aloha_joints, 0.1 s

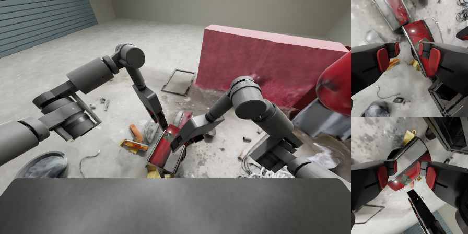R joints 154 -97 37 92 60 -105 51, 443 -25 371, 4 38 -93, -48 82 31, 77. L joints -159 -103 145 -46 -56 92 1, 600 98 368, -2 -21 -98, -80 -58 14, 75. Torso joints 56. Base. Camera 136 2 995, 64 0 -77, 0 -100 0
[-2.775, -1.803, 2.537, -0.795, -0.972, 1.606, 0.026, 0.70, 2.683, -1.696, 0.639, 1.608, 1.047, -1.825, 0.898, 0.72, 0.056, 0.000, 0.000, 0.000]

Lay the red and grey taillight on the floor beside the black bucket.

[-2.751, -1.780, 2.513, -0.863, -0.954, 1.646, 0.104, 0.78, 2.677, -1.672, 0.644, 1.647, 1.049, -1.841, 0.854, 0.79, 0.056, 0.000, 0.000, 0.000]
